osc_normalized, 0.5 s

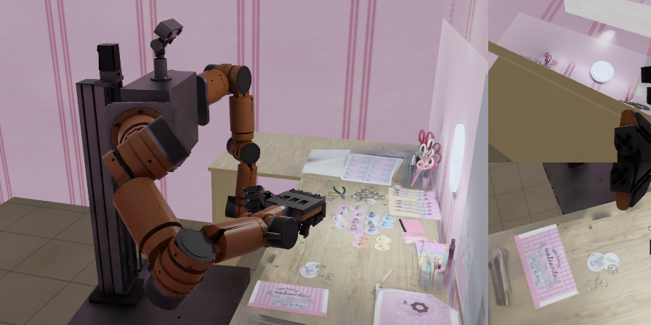R 489 -218 115, -16 15 -98, -89 -44 8, 51, tips -96 -73 150, -104 -125 153, -79 -143 151, -37 -90 44, -19 -109 35. L 433 122 11, 99 -11 1, -5 -37 93, 35, tips -96 78 145, -93 111 147, -69 129 147, -37 91 42, -18 109 34. Base. Camera 581 -1640 856, -15 93 -34, 99 16 0

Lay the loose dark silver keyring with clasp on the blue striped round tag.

[0.000, 0.000, 0.002, 0.000, 0.000, 0.000, 0.34, 0.000, 0.000, 0.000, 0.000, 0.000, 0.000, 0.000, 0.000, 0.000, 0.000, 0.000, 0.000, 0.000, 0.000, 0.000, 0.016, -0.007, 0.020, 0.010, 0.001, -0.001, 0.71, 0.000, 0.012, -0.013, 0.048, -0.066, -0.023, 0.048, -0.074, -0.028, 0.000, 0.000, 0.000, 0.000, 0.000, 0.000, 0.000, 0.000, 0.000]
